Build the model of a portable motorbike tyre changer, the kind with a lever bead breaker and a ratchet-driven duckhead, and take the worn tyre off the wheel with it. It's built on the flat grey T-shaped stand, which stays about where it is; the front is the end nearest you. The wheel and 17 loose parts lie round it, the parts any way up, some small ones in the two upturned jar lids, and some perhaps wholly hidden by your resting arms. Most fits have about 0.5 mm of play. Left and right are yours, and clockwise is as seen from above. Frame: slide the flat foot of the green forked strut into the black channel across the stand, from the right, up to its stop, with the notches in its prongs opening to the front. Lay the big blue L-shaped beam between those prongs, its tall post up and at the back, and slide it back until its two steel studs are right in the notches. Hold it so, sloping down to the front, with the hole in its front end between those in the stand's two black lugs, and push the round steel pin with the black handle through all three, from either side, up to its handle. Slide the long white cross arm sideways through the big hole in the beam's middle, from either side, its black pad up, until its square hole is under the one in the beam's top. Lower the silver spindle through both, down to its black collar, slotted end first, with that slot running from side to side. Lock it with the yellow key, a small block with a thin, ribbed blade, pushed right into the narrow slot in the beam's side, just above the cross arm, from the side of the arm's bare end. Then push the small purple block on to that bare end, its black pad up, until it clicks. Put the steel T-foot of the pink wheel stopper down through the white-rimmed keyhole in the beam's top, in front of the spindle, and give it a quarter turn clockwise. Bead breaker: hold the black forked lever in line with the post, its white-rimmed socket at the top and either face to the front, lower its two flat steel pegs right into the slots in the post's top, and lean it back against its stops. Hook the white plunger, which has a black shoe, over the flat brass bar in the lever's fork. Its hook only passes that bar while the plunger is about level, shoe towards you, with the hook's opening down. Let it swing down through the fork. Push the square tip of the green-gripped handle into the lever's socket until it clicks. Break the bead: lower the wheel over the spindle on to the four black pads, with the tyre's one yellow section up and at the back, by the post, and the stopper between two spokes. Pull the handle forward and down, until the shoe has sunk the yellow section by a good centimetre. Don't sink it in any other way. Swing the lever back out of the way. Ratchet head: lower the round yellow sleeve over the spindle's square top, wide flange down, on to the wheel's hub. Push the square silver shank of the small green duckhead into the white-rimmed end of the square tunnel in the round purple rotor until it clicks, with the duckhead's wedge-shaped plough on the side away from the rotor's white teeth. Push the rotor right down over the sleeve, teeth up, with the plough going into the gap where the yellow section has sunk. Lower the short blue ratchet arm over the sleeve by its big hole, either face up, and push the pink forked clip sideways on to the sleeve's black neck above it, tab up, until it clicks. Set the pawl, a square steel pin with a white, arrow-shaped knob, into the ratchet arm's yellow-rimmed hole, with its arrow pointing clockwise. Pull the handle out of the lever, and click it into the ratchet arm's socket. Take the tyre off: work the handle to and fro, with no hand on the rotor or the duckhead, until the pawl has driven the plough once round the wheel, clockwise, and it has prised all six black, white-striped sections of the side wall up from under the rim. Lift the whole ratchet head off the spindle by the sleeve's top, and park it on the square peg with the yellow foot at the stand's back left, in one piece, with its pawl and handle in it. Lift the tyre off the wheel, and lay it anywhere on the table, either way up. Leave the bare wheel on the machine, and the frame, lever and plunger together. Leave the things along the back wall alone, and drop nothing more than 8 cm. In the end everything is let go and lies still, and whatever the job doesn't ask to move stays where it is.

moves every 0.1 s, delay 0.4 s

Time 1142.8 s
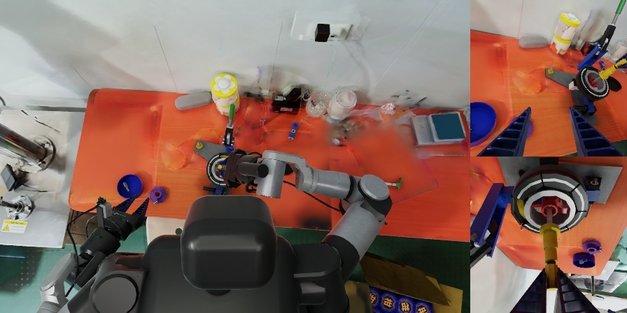C572 R487762326455584530477521405014e587712289 L424758300541536584589466471049e388689190

R499504500
R500504500
R500505501
R500505501
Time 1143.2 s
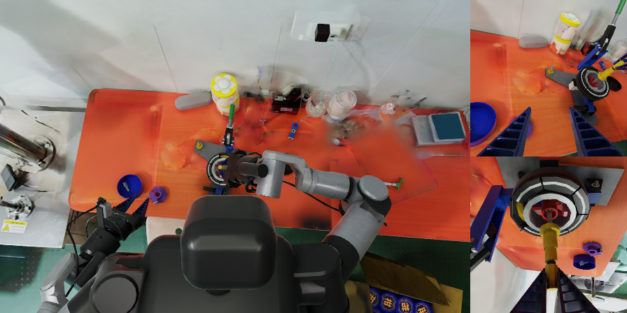C572 R487764327455584530477521405014e587713289 L424758300541536584589466471049e388689190

R499505501
R499504500
R499505500
R499504501
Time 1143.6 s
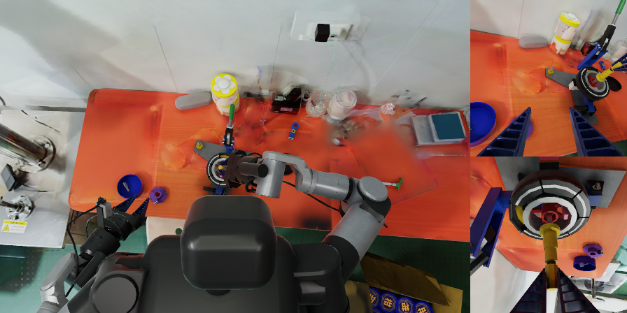C572 R488766327455584530477521405014e587714288 L424758300541536584589466471049e388689190

R500505501
R500505501
R500505500
R499504500
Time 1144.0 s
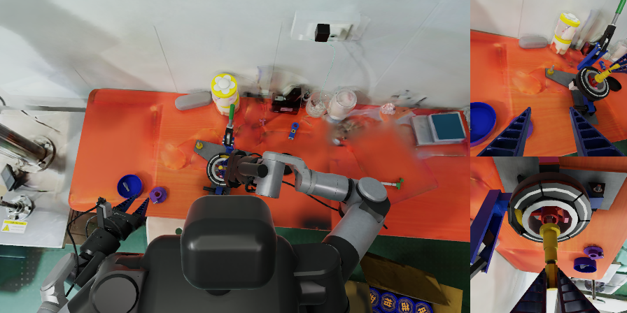C572 R488768327455584530477521405014e587715288 L424758300541536584589466471049e388689190

R499505501
R500505501
R500505501
R499503500
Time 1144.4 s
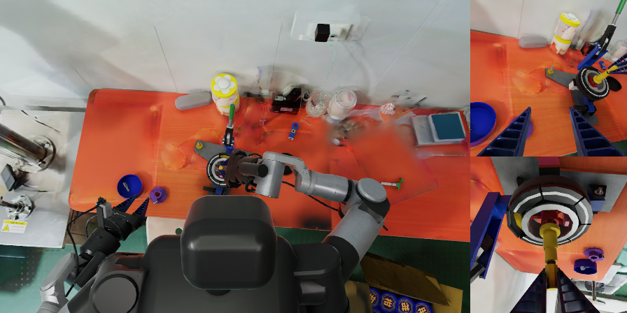C572 R488770328455584530477521405014e587715287 L424758300541536584589466471049e388689190

R499503500
R500503500
R500503500
R500503501
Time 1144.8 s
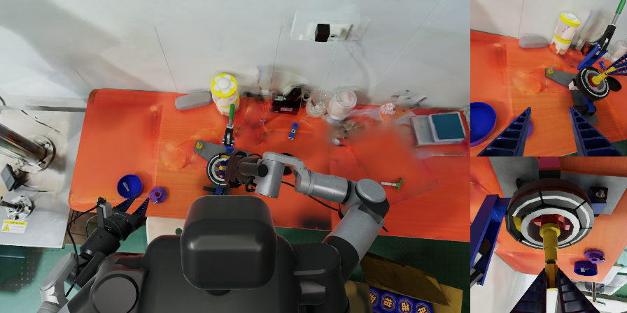C572 R488772328455584530477521405014e587716287 L424758300541536584589466471049e388689190

R500503500
R500500500
hold
R500499500
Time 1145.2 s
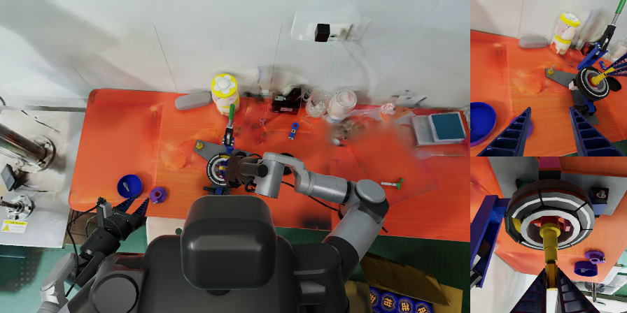C572 R488772328454584530477521405014e587717287 L424758300541536584589466471049e388689190

hold
hold
hold
R500500500500500500514
R500500500500500500513
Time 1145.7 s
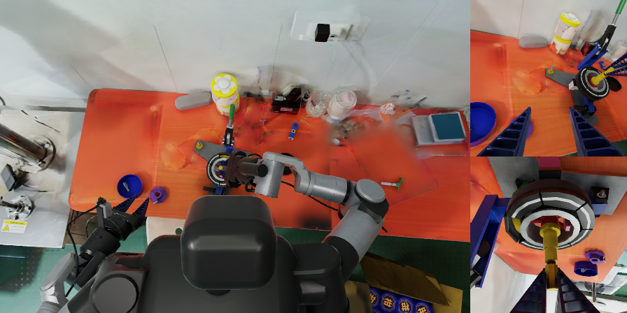C572 R488772328454584530477521405014e587717287 L424758300541536584589466471049e388689190

R500500500500500500510
hold
hold
hold
hold
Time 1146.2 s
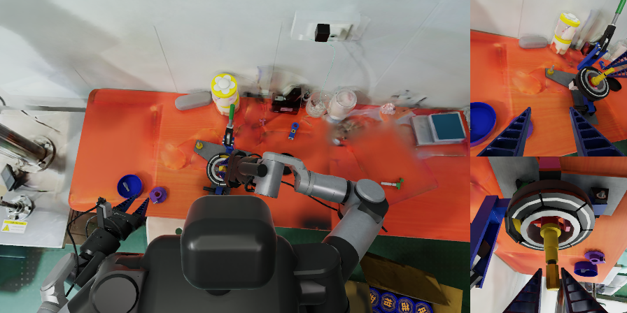C572 R488772328455584530477521405025e587716287 L424758300541536584589466471049e388689190

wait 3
R506488496500500501510
R512477492500500501510
R521471493501503501506
R526470493500506502500
R534471495499511504500
R539471497499514506500
R541472497499515506500
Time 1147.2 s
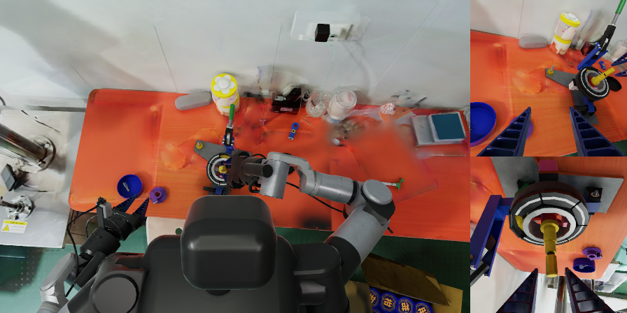C572 R491766326454584530476520405035e591713285 L424758300541536584589466471049e388689190

R541472497499515505500
R541472496498515506500
R542472497498515506500
R525485498500508502500
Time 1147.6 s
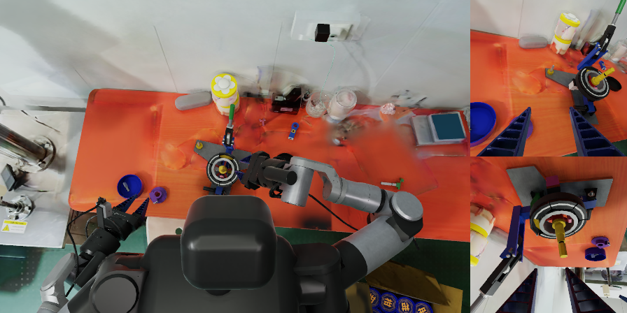C572 R506754325454581536458516411036e603702275 L424758300541536584589466471049e388689190

R508497499
hold
hold
hold
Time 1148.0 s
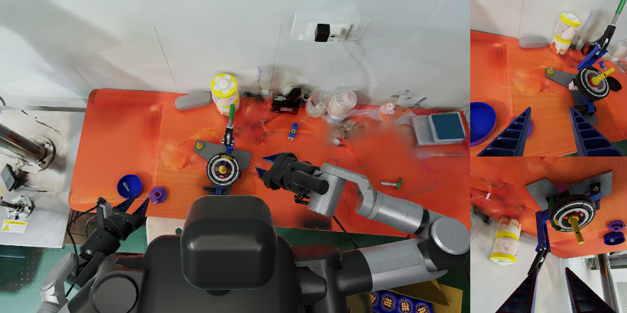C572 R521744324456578543440510421036e614684260 L424758300541536584589466471049e388689190

R501502499498501501500e500500500
R503508498494504503500e500499500
R506516498489508506500e500499500
R510524497483513508500e500499500
R514529498479517510500e500498501
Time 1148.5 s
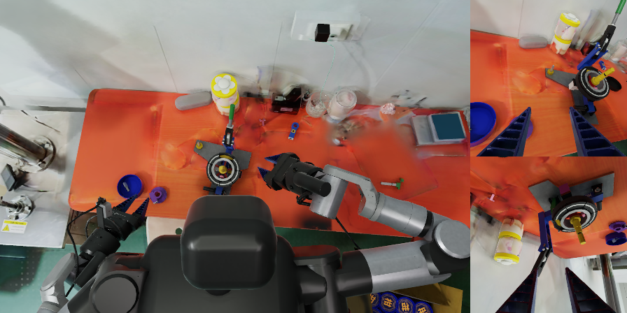C572 R522743323456579543439509421036e614681259 L424758300541536584589466471049e388689190

R519532500476522512500e500497500
R527536503474527514500e500497499
R535538506474532514500e500497498
R546541510475537512500e501497497
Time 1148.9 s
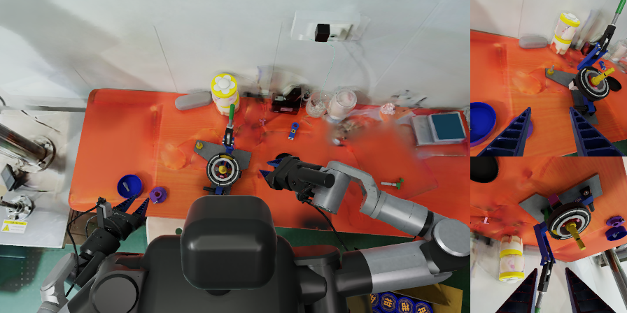C572 R525751322453582534429488431036e614681258 L424758300541536584589466471049e388689190

R558543513477542511500e501497497
R573544514479545509500e501496496
R587545512482547506500e501496496
R601543509486548503500e501496496
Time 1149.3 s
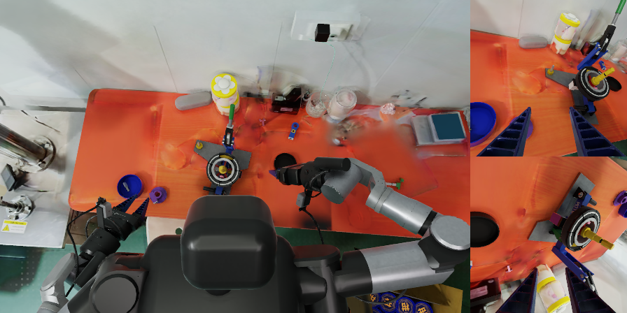C572 R536765323448582524415453476036e614680258 L424758300541536584589466471049e388689190

R612538501490548500500e501495495
R621531493493547496500e501495495
R624523483495544493500e501495495
R620513476497539491500e500496496
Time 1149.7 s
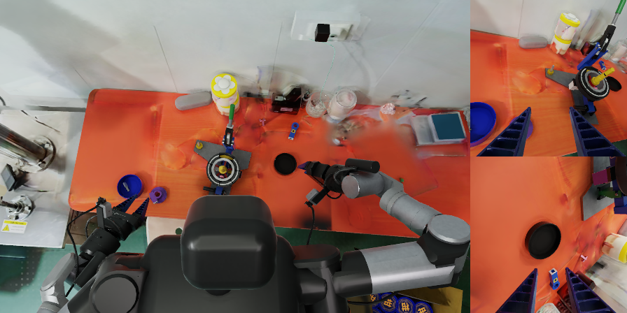C572 R566782329455583533430444546036e614678256 L424758300541536584589466471049e388689190

R612504472499535490500e500496496
R598497471501530490500e500497496
R580492472501523491500e500497497
R558492478501516493500e500498497
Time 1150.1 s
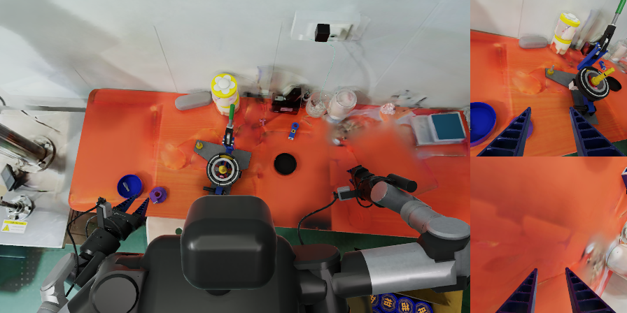C572 R615794326487588545473453584036e615677254 L424758300541536584589466471049e388689190

R535494487501510495500e500499499
R513498493500504498500e500499500
R503499499
hold
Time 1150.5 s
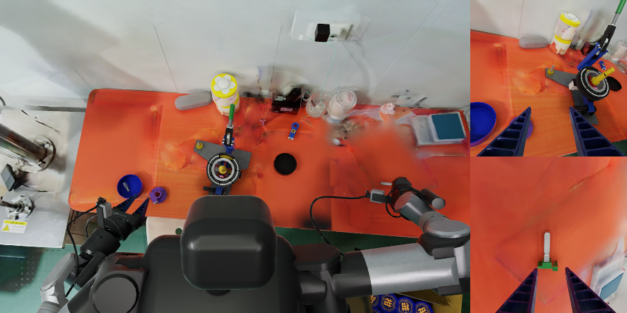C572 R652793315516587546502453588036e615675253 L424758300541536584589466471049e388689190

hold
hold
hold
R502505502
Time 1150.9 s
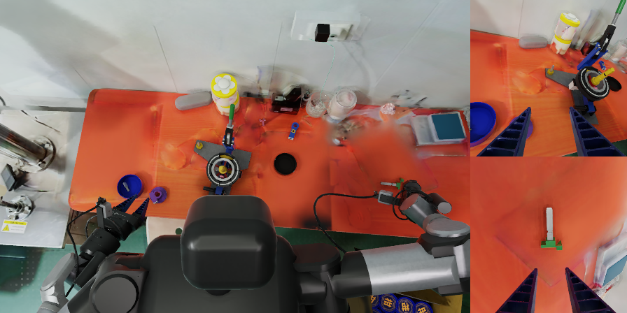C572 R658792313522587545506452588036e615675253 L424758300541536584589466471049e388689190

R503511504
R503514505
R504513504
R505511504
R504510504
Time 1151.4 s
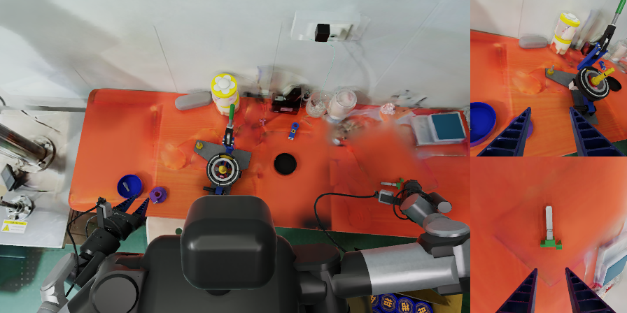C572 R659793314522587545506453588036e615677253 L424758300541536584589466471049e388689190

R503507503
R502507503
R502508503
R501508503
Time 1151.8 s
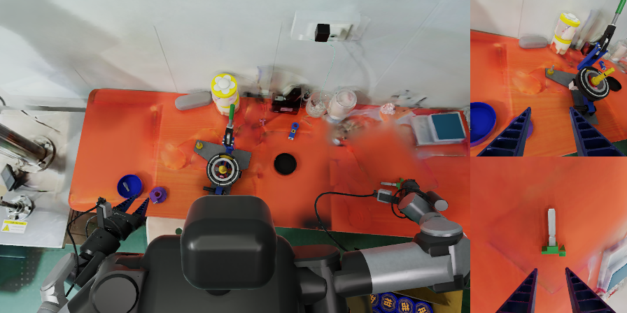C572 R660798315521587545506453588036e615683254 L424758300541536584589466471049e388689190

R502506502
R502506502
R501506502
R501505502
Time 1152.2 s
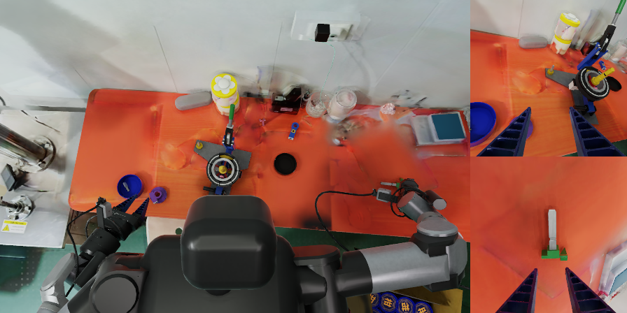C572 R661800317521587545506453588036e615686254 L424758300541536584589466471049e388689190

R501505502
R501503502
R500503501
R501504502
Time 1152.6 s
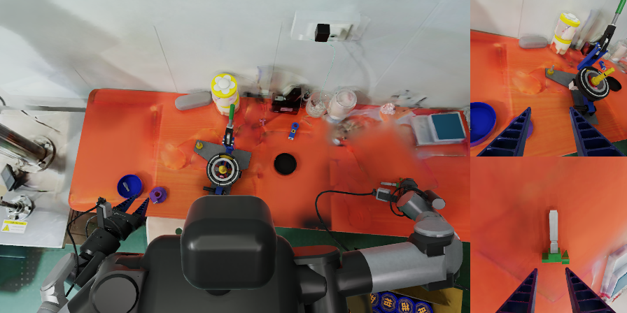C572 R662803318522587545506453588036e615690255 L424758300541536584589466471049e388689190

R500505502
R500505502
R501505502
R500505503
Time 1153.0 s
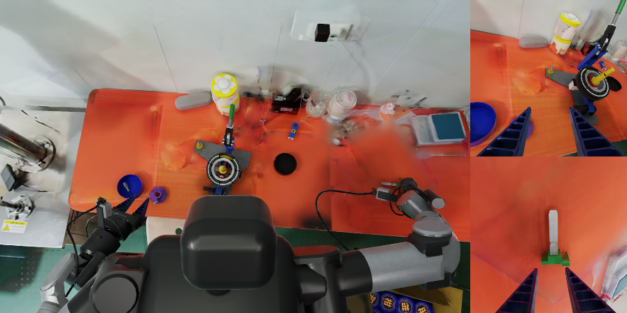C572 R662804318522586545506452588036e614692255 L424758300541536584589466471049e388689190

R501504503
R501504502
R500502503
hold
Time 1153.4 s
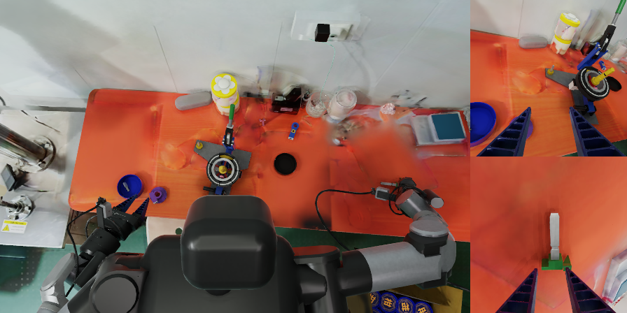C572 R663806319522587545506453588036e614694255 L424758300541536584589466471049e388689190

hold
hold
hold
hold
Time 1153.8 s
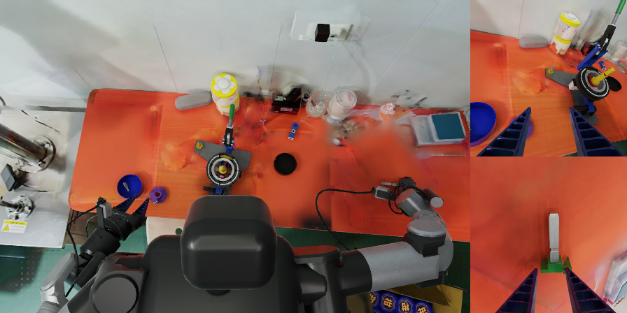C572 R663807320522587545506452588036e614696255 L424758300541536584589466471049e388689190

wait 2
R500500500501500500464
R500500500501500500464
R500500499500500500476
R500500499500500500476
R500500500500500500476
hold
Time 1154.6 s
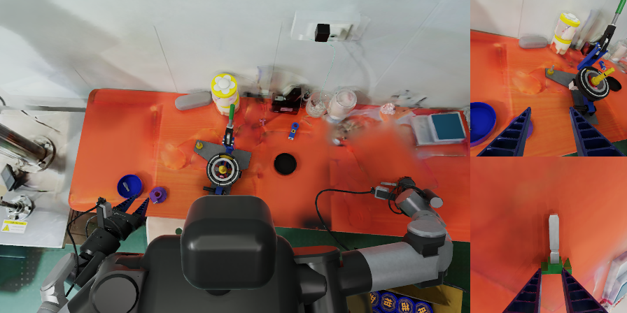C572 R663807320522586546506452588025e613696255 L424758300541536584589466471049e388689190

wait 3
L501504501501507504538
L501508502503514507538
L500510504504517509525
L499511505503517509507
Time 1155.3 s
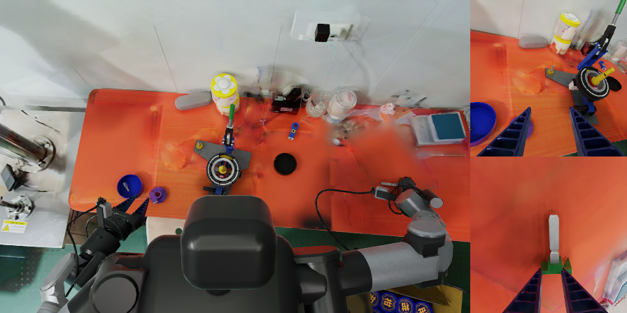C572 R663807320522586546506452587025e614696255 L424758300541536584589466471049e387689191

L500510504503517508500
L499510504504517508500
L499510504504516509500
L499510504504516509500
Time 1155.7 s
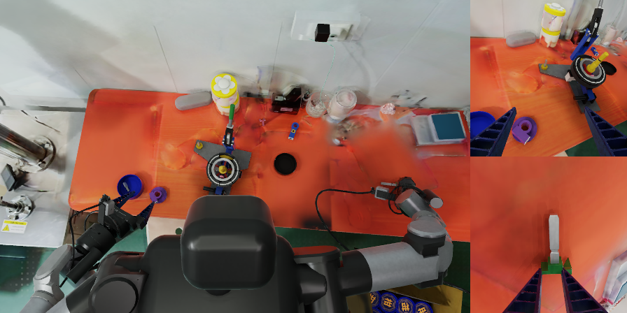C572 R663807320522586546506452587025e614696255 L425761301553537576585476453086e381688199

L500510504503517508500
L499510505503517508500
L499510505504517509500
L500510504504516509500
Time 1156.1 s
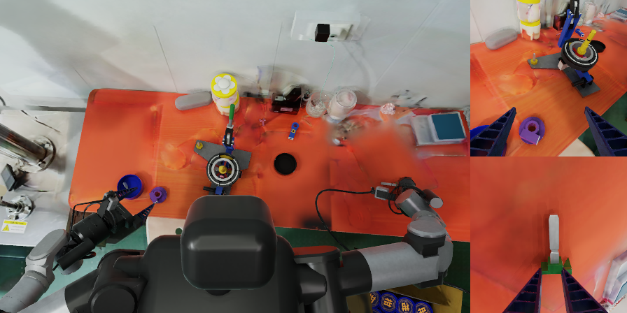C572 R663807320522586546506452587025e614696255 L425765302565541563573489432087e374688211

L500510504504516508500
L500510504503517508500
L499510505503517509500
L499509505504517508500
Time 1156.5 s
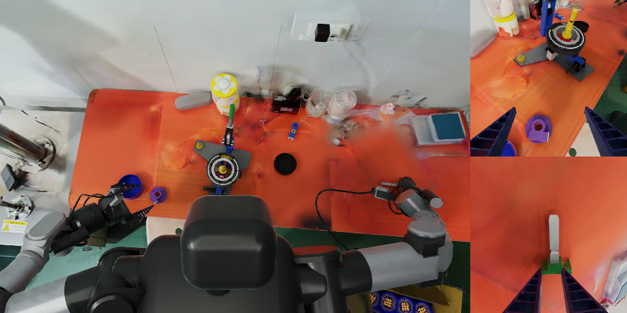C572 R663807320522586546506452587025e614696255 L425770303574547548554500416087e370688223

L500509505504516508500
L500509506504516508500
L500508505504517508500
L500509506504517508500
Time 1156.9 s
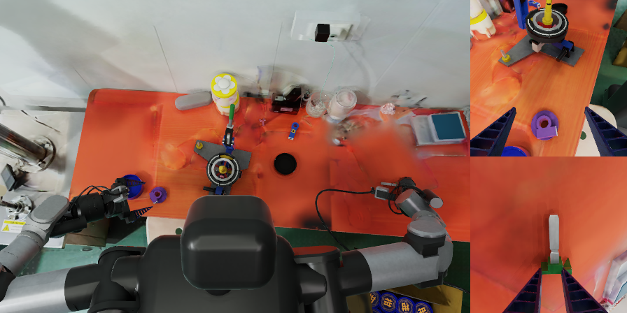C572 R663807320522586546506452587025e614696255 L425774304578555531531509405087e368688233

L501509506504516508500
L501509506504516508500
L501509505503517508500
L501508505503517508500
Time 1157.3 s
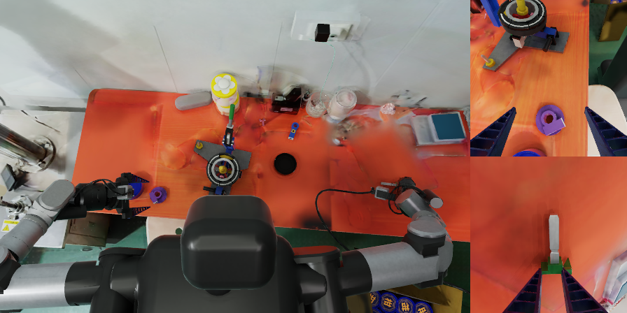C572 R663807320522586546506452587025e614696255 L425778305576563515505517402087e368691242

L501508506504516507500
L501509506504516507500
L501509505504517508500
L502508505504517508500
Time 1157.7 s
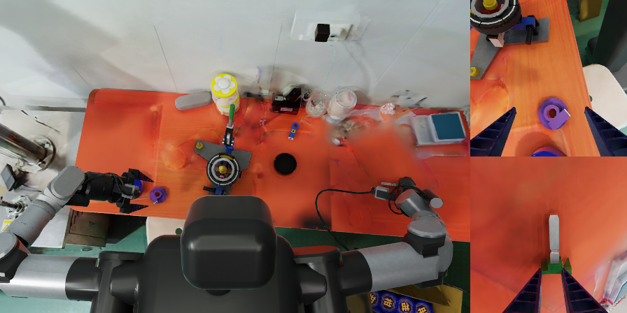C572 R663807320522586546506452587025e614696255 L425782306569572500479520404087e370696250

L502509505503517508500
L502509505503517508500
L501509505504517507500
L501509504504516507500
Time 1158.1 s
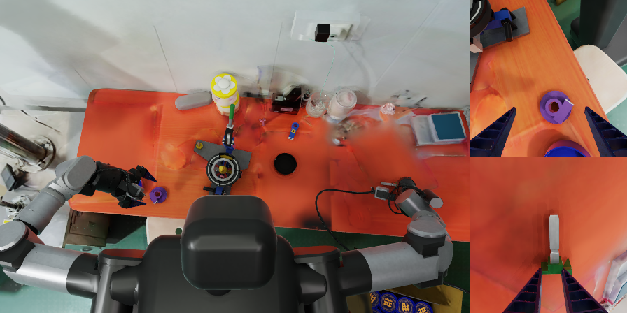C572 R663807320522586546506452587025e614696255 L424786308559580488454521414087e372699257

L501509504503516508500
L502508505503518508500
L502509505504518508500e510498520
L502509505504517508500e510495519
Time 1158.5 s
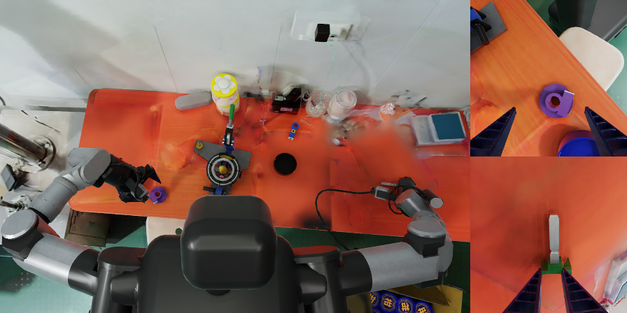C572 R663807320522586546506452587025e614696255 L424791309545587479432518429087e375702265

L501508503503515507500
L502507503502513506500
L501506502502511505500
L503502502501506502500
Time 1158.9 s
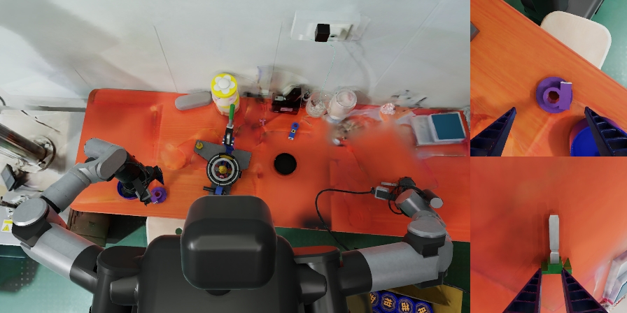C572 R663807320522586546506452587025e614696255 L423795311528593475415511448087e379703272

L502502501501506502500e504493509
L501504502502509504500e506492512
L499505502502510505500
L502504502502509504500
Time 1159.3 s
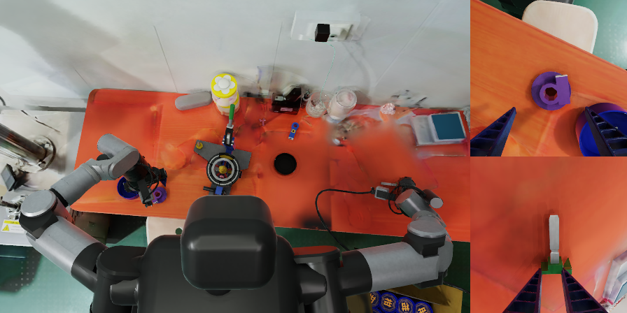C572 R663807320522586546506452588025e614696255 L423797312515595474407505464087e382703277

L502502501501505502500
L502500500
hold
hold
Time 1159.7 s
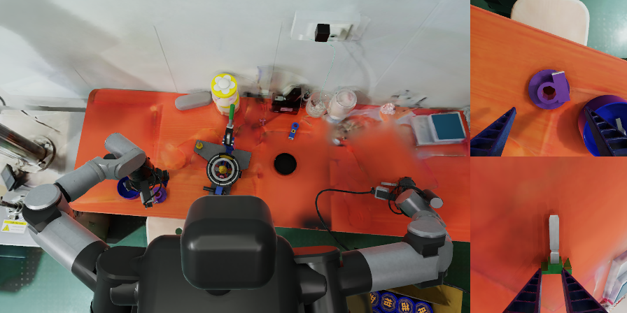C572 R663807320522586546506452588025e614696255 L423799313507597475403501474087e384702280

L502509498
L502517496
L502518494
L500514496
L501510497
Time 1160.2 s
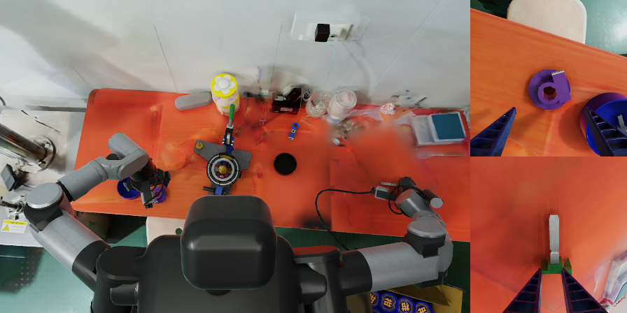C572 R663807320522586546506452588025e614696255 L423800313505597476403500477087e385703280

L501508497e502498503
L501508498e502497504
L499506499
L500506499
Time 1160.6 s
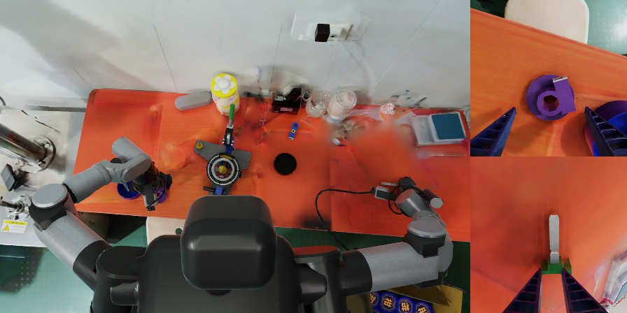C572 R663807320522586546506452587025e614696255 L424806312505597476403500477087e386705280

L502506499
L501506498
L500506498
L500504498
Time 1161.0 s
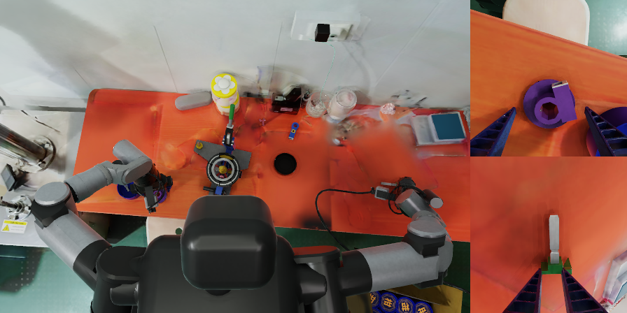C572 R663807320522586546506452587025e614696255 L424809311505597476403500477087e386705281

L500502499
hold
hold
L501501499500500499460
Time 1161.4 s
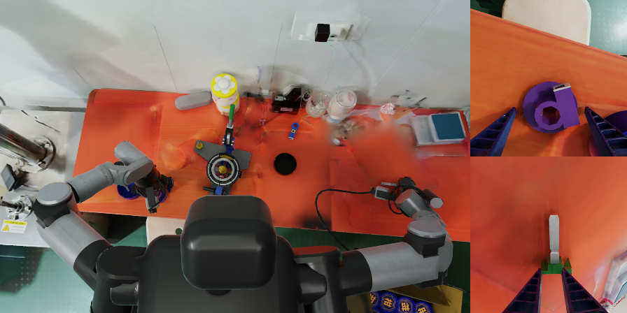C572 R663807320522586546506452587026e614696255 L424811310505597476403500477087e387706281

L501501499500500499460
L501500499499499500460
L501500500499499500460
L501500500500500500460
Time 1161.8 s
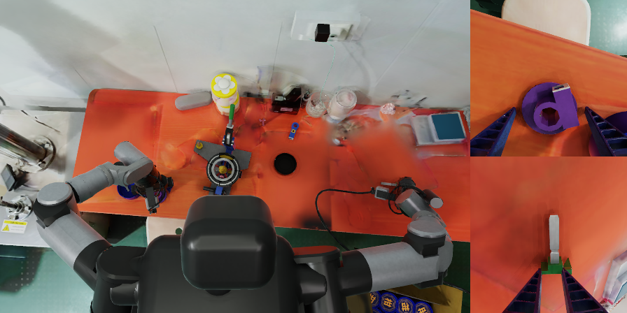C572 R663807320522586546506452587026e614696255 L424811310505597476403500477081e387706281

L501500500500501500460
hold
hold
hold
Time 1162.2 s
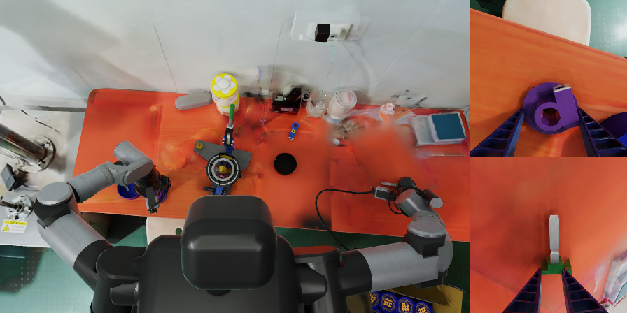C572 R663807320522586546506452587026e614696255 L424811310506597475403500476065e387707281

hold
L500489499
L500477499
L510465505502495498490
L522459508504491496490
L531456509505490495490
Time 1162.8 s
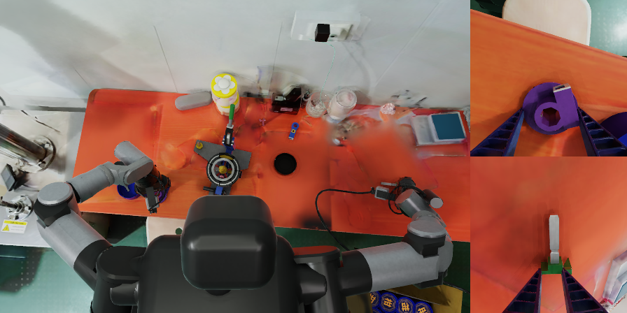C572 R663807320522586546506452587026e614696255 L424810310506597475403500477065e387706281

L534455508505489494490
L537455509505488493490e496476501
L538456509505487493490e498477502
L540460509505486492490
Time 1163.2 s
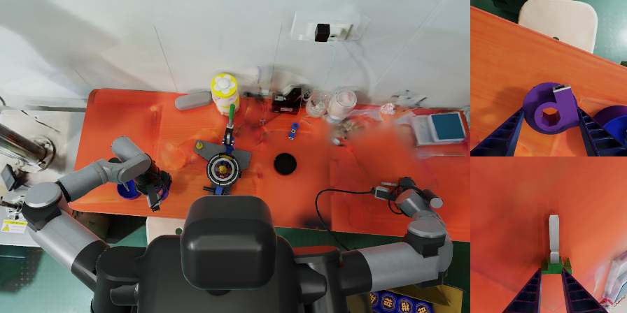C572 R663807320522586546506452587026e614696255 L430797311511597478405503468065e384699280

L542464509504485491490
L538472508503486492490
L535479507503488492490
L528485505503491493490
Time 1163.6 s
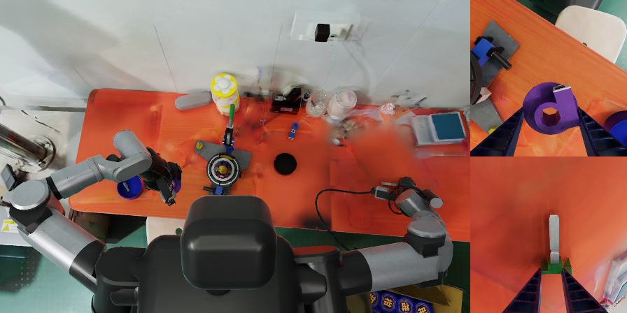C572 R663807320522586546506452587026e614696255 L446779314524596487415515450065e382691281

L529486505502491493490
L533486506501489491490
L527488505501491493490
L525490505501491493490
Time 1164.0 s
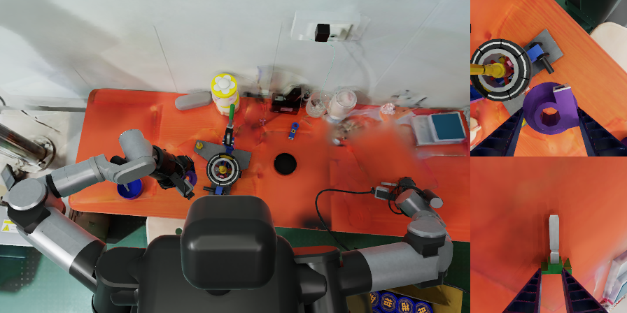C572 R663807320522586546506452587026e614696255 L461769317536593497429526434065e383690282

L532488506500489490490
L525490503500492492490
L524492503500492492490
L531490504499488490490
